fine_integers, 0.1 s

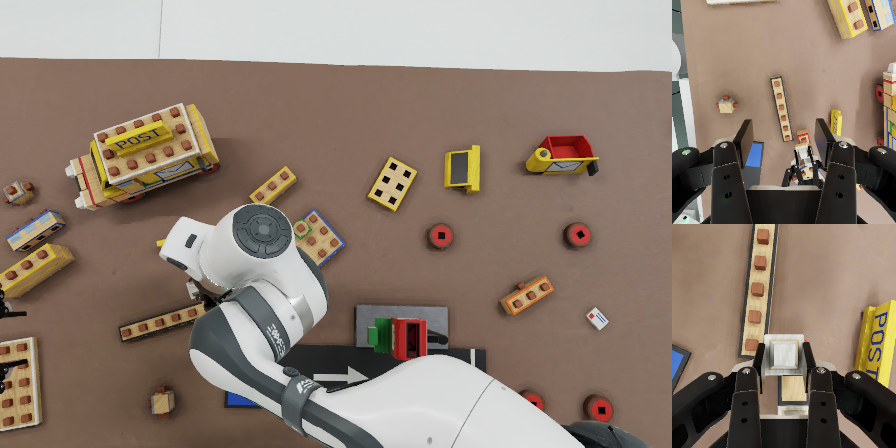R 457 237 87, -18 45 -87, 93 38 0, 31. L 390 409 294, -1 0 -100, 99 12 -1, 57. Camera 450 10 878, 15 -2 -99, 0 -100 2
45694,23716,8679,-15010,-22313,-3939,3110,38972,40921,29402,-20817,-23458,126,5713

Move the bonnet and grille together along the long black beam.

46608,24096,7041,-14855,-22310,-4014,26,38946,40923,29359,-20816,-23457,127,5726
